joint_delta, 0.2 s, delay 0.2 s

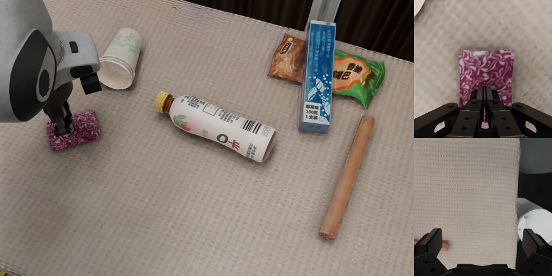R joints 1 -40 1 -155 0 113 45, 325 -245 290, -2 -1 -100, -100 -2 2, 85. L joints 12 16 6 -145 -5 161 24, 436 393 26, 0 0 -100, -73 -68 0, 2. Camera 151 7 751, 43 18 -88, 40 -92 0

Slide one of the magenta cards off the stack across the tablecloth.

L496503496503501500488499
